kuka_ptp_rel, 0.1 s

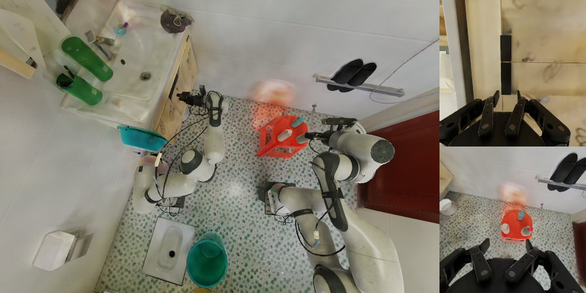R joints -1 -64 -9 -163 -7 126 -7, 344 -476 810, 46 -1 -89, 2 -100 3, 89. L joints 99 -70 -115 -96 26 103 -26, 609 347 688, 16 99 0, 0 0 -100, 48. Camera 72 -1 1550, 23 5 -97, 7 -100 -3

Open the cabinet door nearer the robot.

L: PTP_REL {A1 -0.09, A2 0.38, A3 0.49, A4 -1.13, A5 0.29, A6 0.97, A7 0.01}
L: GRIP(47.6)
